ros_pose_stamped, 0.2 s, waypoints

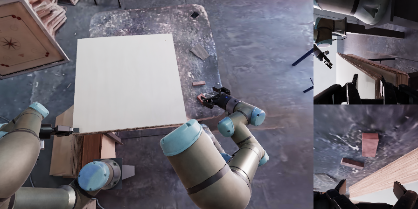R 396 -300 109, 66 43 -61, -54 84 0, 88. L 222 421 104, 4 -89 -45, -4 45 -89, 41. Camera 19 6 1012, 34 -2 -94, -6 -100 0
right_pose: {position: {x: 0.3958, y: -0.2996, z: 0.1087}, orientation: {x: -0.256, y: 0.861, z: 0.124, w: 0.421}}
right_gripper: {position: 0.0876}
left_pose: {position: {x: 0.2216, y: 0.4206, z: 0.1042}, orientation: {x: -0.027, y: 0.852, z: -0.523, w: 0.008}}
left_gripper: {position: 0.0411}

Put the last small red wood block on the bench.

right_pose: {position: {x: 0.3958, y: -0.2996, z: 0.1086}, orientation: {x: -0.256, y: 0.861, z: 0.124, w: 0.421}}
left_pose: {position: {x: 0.2187, y: 0.4354, z: 0.1002}, orientation: {x: -0.027, y: 0.852, z: -0.524, w: 0.009}}
left_gripper: {position: 0.0405}
